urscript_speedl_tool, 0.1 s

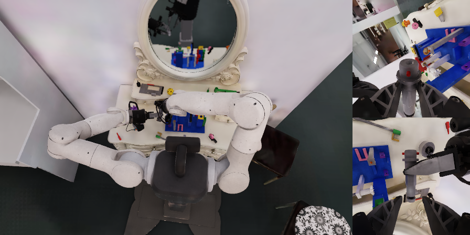R -57 959 575, -31 85 42, -93 -36 5, 35. L -84 1025 562, 94 27 21, -33 85 41, 20. Camera 1242, 1 88 47, 100 -1 0

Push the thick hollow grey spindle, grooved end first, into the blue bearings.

speedl(in_tool([0.000, 0.000, 0.000, 0.00, 0.00, 0.00]), a=5) # right
rq_move(145) # right
speedl(in_tool([0.000, 0.000, 0.000, 0.00, 0.00, 0.00]), a=5) # left
rq_move(255) # left
